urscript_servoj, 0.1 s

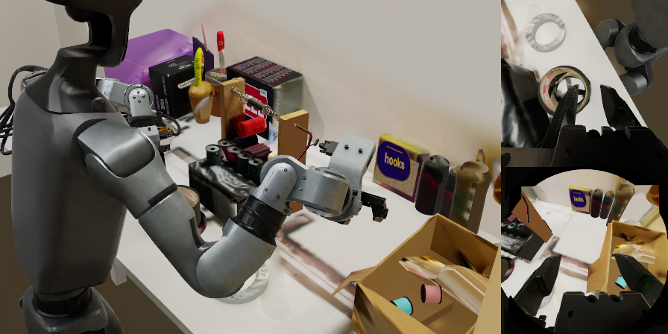R joints -31 -45 -29 -22 -9 77 79, 310 -262 193, 72 36 -60, 42 -91 -4, 82. L joints -23 74 -24 -42 -19 26 -70, 133 84 95, -24 -59 -77, -93 37 0, 32. Camera -225 -757 708, 48 69 -53, 82 -57 0
servoj([-0.5442, -0.7840, -0.5043, -0.3766, -0.1577, 1.3414, 1.3800]) # right
rq_move(0) # right
servoj([-0.4026, 1.2903, -0.4181, -0.7377, -0.3347, 0.4508, -1.2182]) # left
rq_move(156) # left

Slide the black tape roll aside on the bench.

servoj([-0.4418, 1.2772, -0.4483, -0.7395, -0.3071, 0.4642, -1.2325]) # left
rq_move(158) # left
